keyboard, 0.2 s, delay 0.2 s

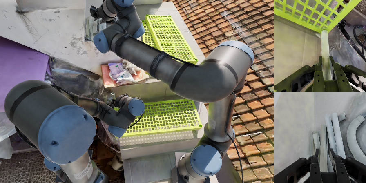R -207 482 798, -52 65 56, 82 57 9, 27. L -141 840 522, -45 69 56, -78 0 -63, 19. Camera 1019, 0 82 57, 100 0 0

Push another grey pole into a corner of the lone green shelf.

R> a1 f1 L> x18
